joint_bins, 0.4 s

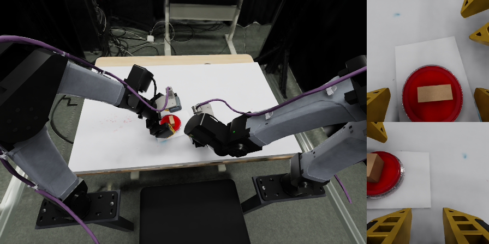R joints 67 92 35 -1 37 43, 215 -52 42, 71 16 -69, 23 -97 2, 31. L joints -31 101 47 -7 34 46, 263 43 38, 5 -68 -73, -100 -7 0, 93. Camera -110 62 583, 55 -10 -83, -11 -99 5

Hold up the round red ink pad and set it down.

128 128 128 128 128 128 83 125 137 129 137 126 126 255
